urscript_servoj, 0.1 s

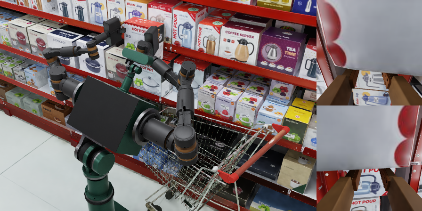R joints 53 125 17 -46 3 62 -14, 717 216 452, 94 34 9, -9 -1 100, 23. L joints -45 29 -13 -129 -12 70 11, 684 446 452, 100 2 9, 9 1 -100, 26. Base. Head 0 30. Camera -732 -981 1237, 64 53 -56, 64 -77 0
servoj([0.9327, 2.1732, 0.2906, -0.8088, 0.0577, 1.0848, -0.2462]) # right
rq_move(175) # right
servoj([-0.7888, 0.5053, -0.2260, -2.2508, -0.2081, 1.2240, 0.1994]) # left
rq_move(163) # left
set_base([0.000, 0.000, 0.0000])
set_head([0.0000, 0.5214])

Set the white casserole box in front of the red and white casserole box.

servoj([0.9308, 2.1308, 0.2762, -0.8765, 0.0716, 1.1120, -0.2426]) # right
rq_move(177) # right
servoj([-0.7954, 0.5451, -0.2148, -2.2547, -0.1975, 1.2666, 0.1872]) # left
rq_move(168) # left
